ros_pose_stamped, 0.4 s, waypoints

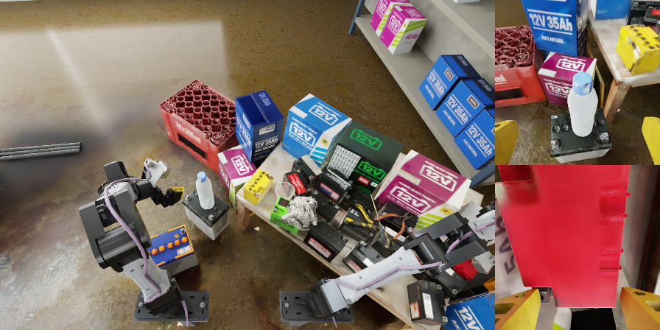R 171 -668 93, 2 -4 -100, -65 76 -4, 59. L 368 248 176, 60 -66 -45, -73 -68 2, 93. Camera -123 14 989, 57 -2 -82, 0 -100 2
right_pose: {position: {x: 0.1706, y: -0.6685, z: 0.0932}, orientation: {x: -0.345, y: 0.938, z: -0.022, w: 0.004}}
right_gripper: {position: 0.0588}
left_pose: {position: {x: 0.3684, y: 0.2476, z: 0.1759}, orientation: {x: 0.782, y: -0.338, z: 0.477, w: 0.215}}
left_gripper: {position: 0.0933}

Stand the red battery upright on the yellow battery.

right_pose: {position: {x: 0.1695, y: -0.6655, z: 0.0900}, orientation: {x: -0.351, y: 0.936, z: -0.016, w: 0.005}}
right_gripper: {position: 0.0248}
left_pose: {position: {x: 0.3684, y: 0.2475, z: 0.1756}, orientation: {x: 0.782, y: -0.337, z: 0.477, w: 0.215}}
left_gripper: {position: 0.0942}
